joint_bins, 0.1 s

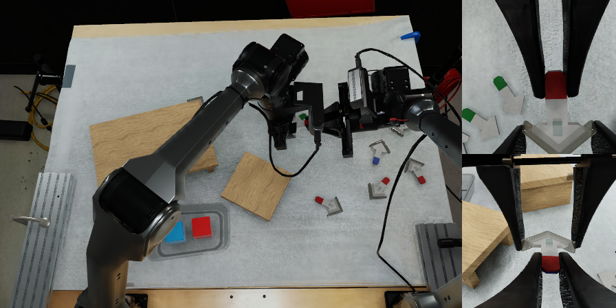R joints 5 105 -60 32 -69 -85, 362 -106 108, 5 94 -34, 100 -5 1, 12. L joints -37 120 -107 70 15 44, 365 -60 101, -1 -36 -93, -100 5 -1, 44. Camera 18 48 837, 36 2 -93, -1 -100 -2

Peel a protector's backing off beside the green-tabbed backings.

125 128 126 137 127 121 0 128 128 128 128 128 128 0
